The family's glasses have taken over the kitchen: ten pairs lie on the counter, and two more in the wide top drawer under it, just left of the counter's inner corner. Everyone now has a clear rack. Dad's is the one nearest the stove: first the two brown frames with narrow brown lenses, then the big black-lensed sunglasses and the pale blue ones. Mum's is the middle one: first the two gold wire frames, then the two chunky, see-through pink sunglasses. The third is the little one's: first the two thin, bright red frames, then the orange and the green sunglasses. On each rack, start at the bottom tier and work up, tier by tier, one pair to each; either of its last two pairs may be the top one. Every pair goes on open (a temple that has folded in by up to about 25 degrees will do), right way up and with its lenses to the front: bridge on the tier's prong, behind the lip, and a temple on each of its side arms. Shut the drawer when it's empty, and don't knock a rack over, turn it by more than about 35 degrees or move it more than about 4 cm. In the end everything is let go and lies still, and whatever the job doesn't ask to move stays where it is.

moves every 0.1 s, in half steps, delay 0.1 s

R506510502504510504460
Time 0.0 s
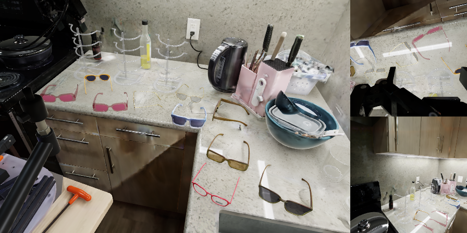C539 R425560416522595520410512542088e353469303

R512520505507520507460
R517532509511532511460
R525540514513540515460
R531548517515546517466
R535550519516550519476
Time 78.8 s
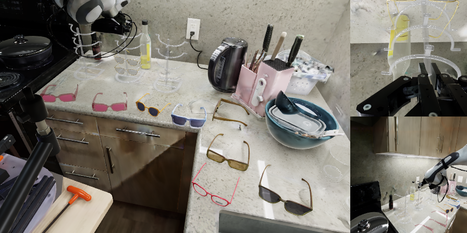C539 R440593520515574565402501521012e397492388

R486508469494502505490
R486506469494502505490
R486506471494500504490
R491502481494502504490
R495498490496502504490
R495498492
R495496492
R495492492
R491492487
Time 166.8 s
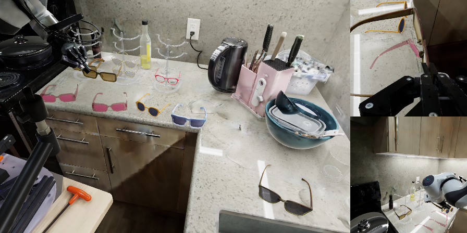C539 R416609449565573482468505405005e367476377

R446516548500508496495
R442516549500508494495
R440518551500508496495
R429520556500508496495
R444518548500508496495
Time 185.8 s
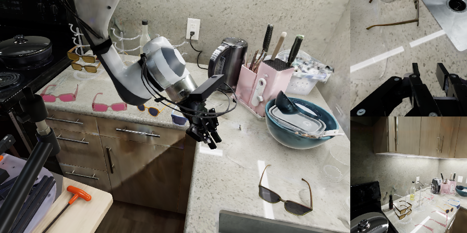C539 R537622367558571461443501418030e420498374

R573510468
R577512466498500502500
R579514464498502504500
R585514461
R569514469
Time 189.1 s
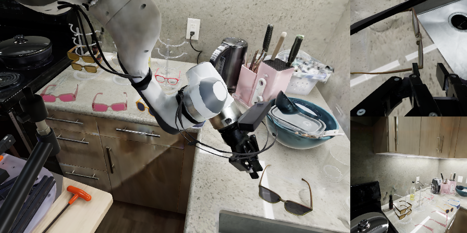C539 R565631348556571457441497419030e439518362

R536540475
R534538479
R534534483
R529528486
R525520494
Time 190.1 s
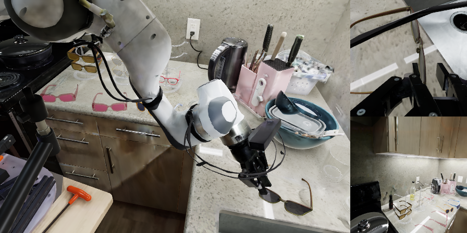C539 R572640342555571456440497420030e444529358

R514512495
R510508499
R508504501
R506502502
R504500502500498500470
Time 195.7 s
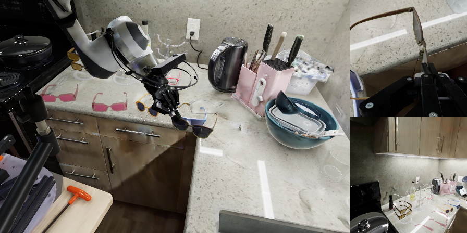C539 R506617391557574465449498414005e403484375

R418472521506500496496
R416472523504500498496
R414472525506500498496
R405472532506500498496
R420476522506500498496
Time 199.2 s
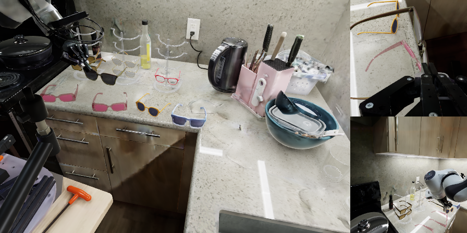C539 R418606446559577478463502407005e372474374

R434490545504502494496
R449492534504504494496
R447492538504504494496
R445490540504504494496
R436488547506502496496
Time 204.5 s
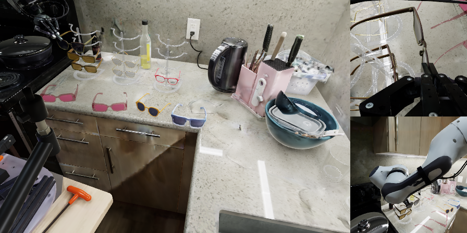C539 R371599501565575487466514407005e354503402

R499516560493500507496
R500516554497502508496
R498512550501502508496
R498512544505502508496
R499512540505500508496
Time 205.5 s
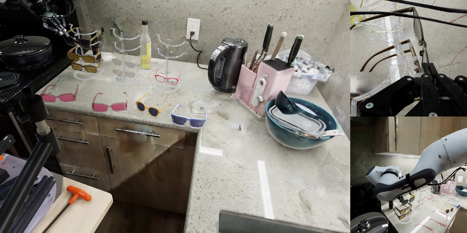C539 R374600514566575489465517408005e353518408

R498516530510500505496
R496516528510500505496
R496518528512498505496
R496518528512498503496
R498516524510498503496
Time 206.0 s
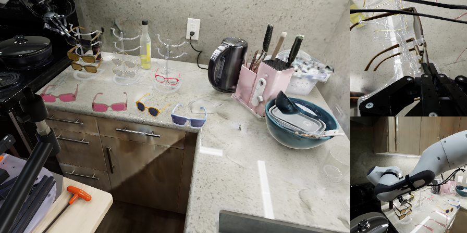C539 R374601516565575491464520409005e353519409

R498514520508498503496
R499512516506498502496
R497512516506498502496
R497512514506498502496
R497512514506498502496
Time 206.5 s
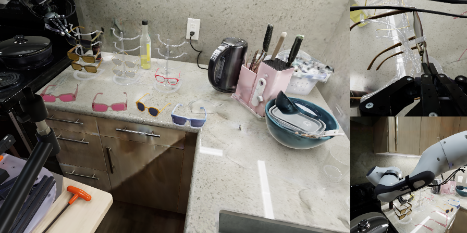C539 R374601518565575492464522409005e353520409

R499510512
R500508506
R500504502
hold
hold
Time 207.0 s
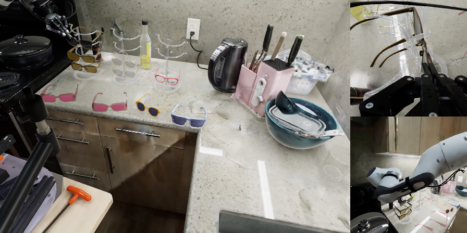C539 R374603519565576494465524410005e353520409

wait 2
R498506496500498500496
R498514496500496498496
R498514494
R501514492500496494496
R503512492503496492496
R505510492503496492496
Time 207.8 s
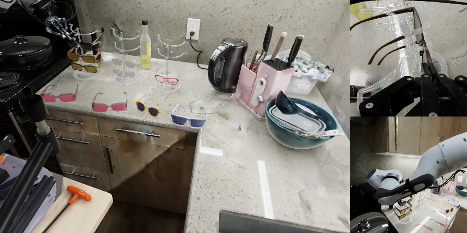C539 R373606519565576496466525409005e352520409

R505508492511496491496
R505506492519498491496
R505500490517498493496
R503496484508498497496
R501494482
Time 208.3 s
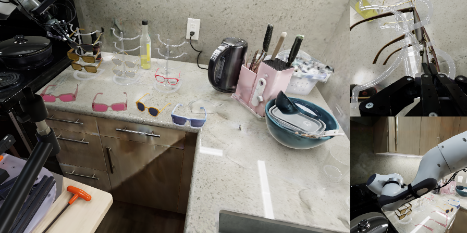C539 R373608520568573502468533411005e352518408

R503496484
R503496486
R503496488
R501496488
R501496492
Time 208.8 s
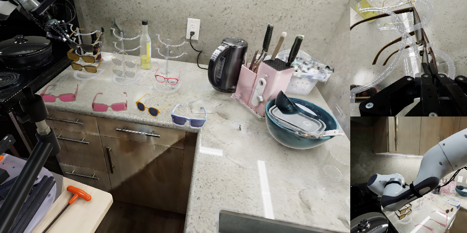C539 R374608519569573503468534411005e352516407

R498496496
hold
R498496502
R498498504
R498498504
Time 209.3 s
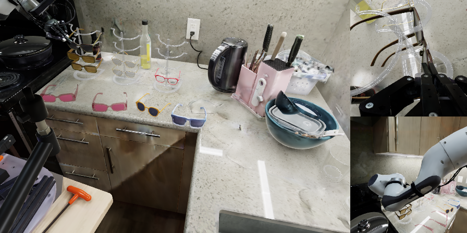C539 R374608518569573503469533411005e352514407

hold
hold
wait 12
R500502500500502500514
R500502500500502500513
R502502500500502500512
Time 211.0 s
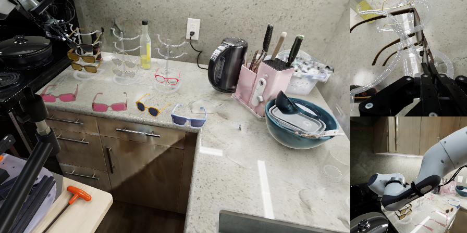C539 R374607518568573504469534411010e352514407

hold
R500504498
R500504498
hold
hold
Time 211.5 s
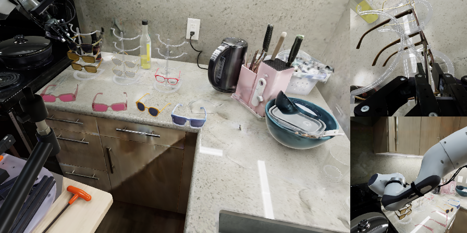C539 R374608518568573503468534411018e352514407

hold
hold
hold
R490490501
R482482501
R470470500
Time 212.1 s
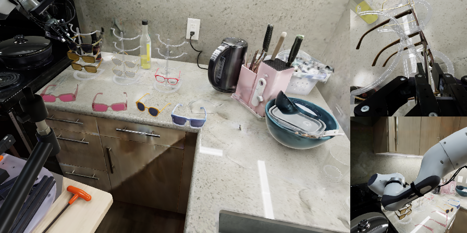C539 R374607518569573503468534412018e352514407

R462462497
R455458480500498500512
R451456462498498500512
R461460437502504502509
R475464414504508504500
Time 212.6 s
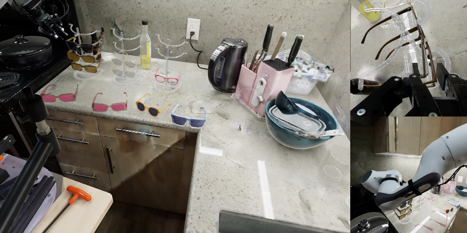C539 R367602518569573504468535412030e350513406

R514476403509516507500
R546484399515522511500
R547492420513518511500
R562500427515520515500
R572506432519524516500
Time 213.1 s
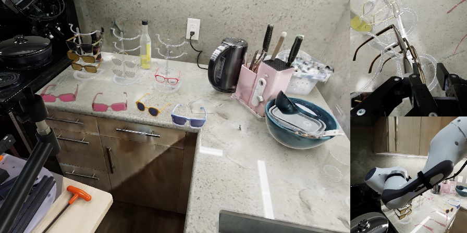C539 R369599507568573501458540418030e352501400

R569508437519522516500
R575508438521526516500
R577508436521528518500
R569506439521526518500
R573506438521528518500
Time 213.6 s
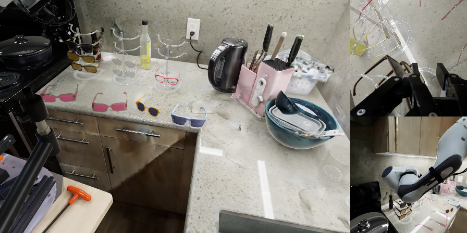C539 R383601500564577498443545431030e358494396

R575506436521528516500
R567506439519526516500
R569506437521528516500
R569508435521530516500
R563506439519528516500
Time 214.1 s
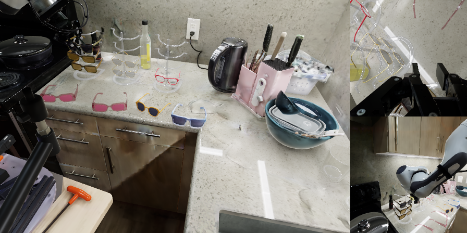C539 R398603493558581496429548448030e364489393

R567506439519530516500
R571506440521532516500
R565506443519530514500
R567506441519532514500
R569506439519532516500
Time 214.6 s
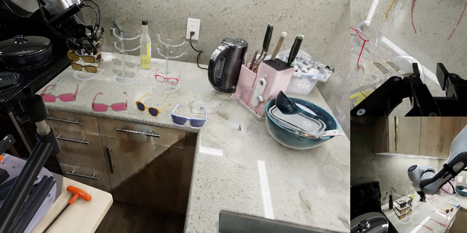C539 R412605486553584493418548468030e370486390

R561506445519530514500
R565506443519532514500
R567506441519534514500
R561504447519530514500
R565504445519532512500
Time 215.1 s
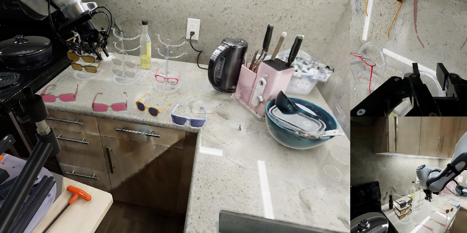C539 R426608478547588490412546490030e375484388

R569504445519534512500
R561504447517532511500
R565504447517534511500
R566506447517536511500
R562504451515532509500
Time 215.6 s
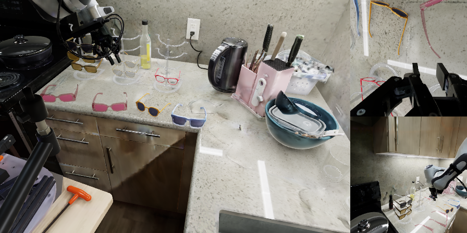C539 R440609471540591487410542513030e381484386

R566506451515534509500
R570510452515536509500
R564512457515532507500
R572514458515534507500
R576516458516536505500
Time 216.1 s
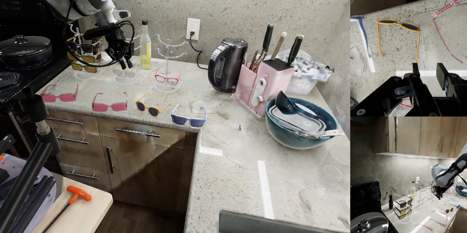C539 R454610463533593484413537534030e386484385

R571516464514534505500
R577514466512536505500
R583516467512538505500
R577514470512534503500
R581514464510536503500
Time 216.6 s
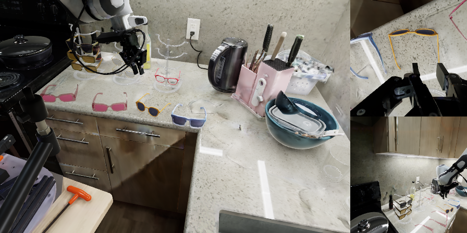C539 R467613455526595483422531554030e392486385

R583514463508538503500
R577512466506536502500
R581512462506538504500
R583512461504540504500
R577510464504536504500
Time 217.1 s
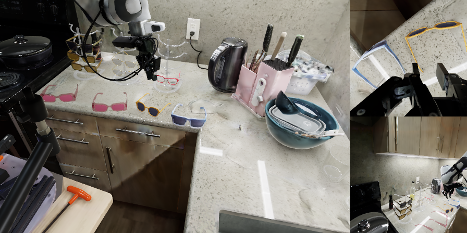C539 R481615449521596482436527571030e399490385

R583510461502538502500
R585512461502540502500
R579510464502536502500
R583512463502538502500
R587512461502540502500
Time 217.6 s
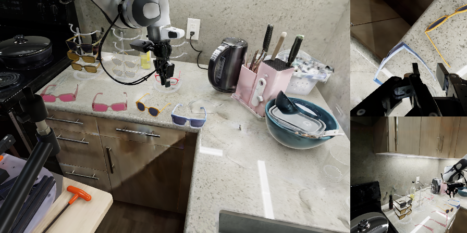C539 R495617442514597479453525585030e406496386

R581510464502538502500
R585510463500538502500
R589512463500540502500
R583510467498536500500
R587516465498536500500
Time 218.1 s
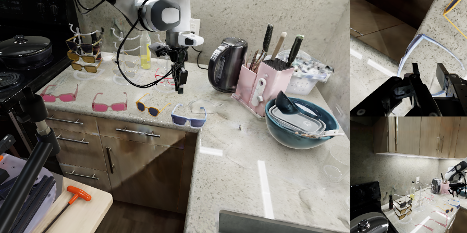C539 R510619434506597476476524594030e416506386

R585518467498536500500
R577518470498532500500
R566524473498526500500
R554526478498520498500
R543526483500516498500
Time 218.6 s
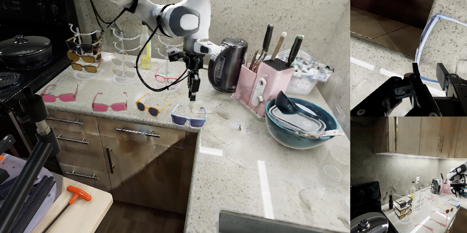C539 R520623428501597474492526596030e423516386

R535522487500512498500
R527512490500510498500
R521508492500506498500
R517508491
R515510489
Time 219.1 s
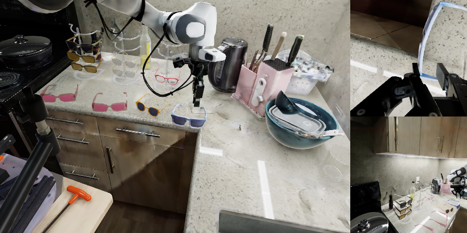C539 R524628427500597474497526597030e427523385

R513512487
R515512487500504498500
R515508489
R515502491
R515498493
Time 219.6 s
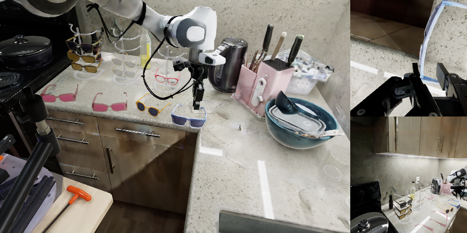C539 R524630426499596473497527596030e427525385

R515494493
R515494493
R515494493
R513496493
R508498497
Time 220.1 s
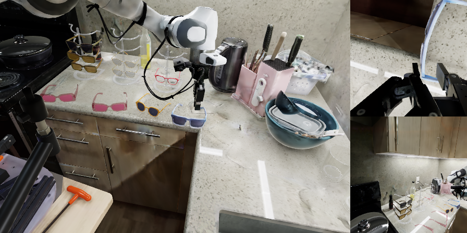C539 R525630425500596474498526596030e428526385

R504500500
hold
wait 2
R512526503
R520546502
R522554502
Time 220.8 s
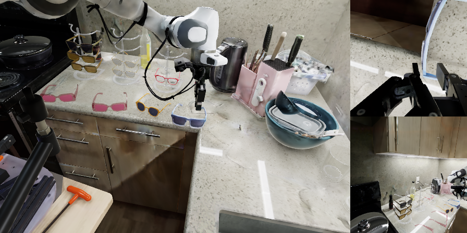C539 R526631425500597474499526597030e428527385

R520558496
R515552491
R513544491
R509534493
R506522496
